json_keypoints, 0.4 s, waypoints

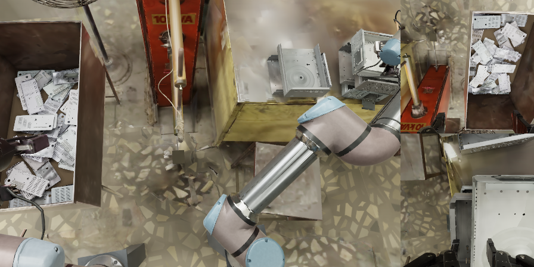R 600 -943 222, -8 -27 -96, 96 -29 0, 39. L 373 308 538, 48 0 -88, 1 100 1, 88. Camera 145 -9 1165, 29 -13 -95, -16 -98 9
{"right": {"points": [608.9, -910.7, 337.5, 571.2, -934.4, 222.2, 627.8, -951.4, 222.3]}, "left": {"points": [314.9, 307.9, 643.7, 373.0, 361.9, 538.8, 372.0, 254.4, 538.0]}}

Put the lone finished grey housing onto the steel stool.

{"right": {"points": [608.3, -911.3, 313.7, 570.3, -935.0, 198.5, 627.3, -952.1, 198.6]}, "left": {"points": [314.9, 307.9, 643.7, 373.0, 362.0, 538.8, 372.0, 254.4, 538.0]}}
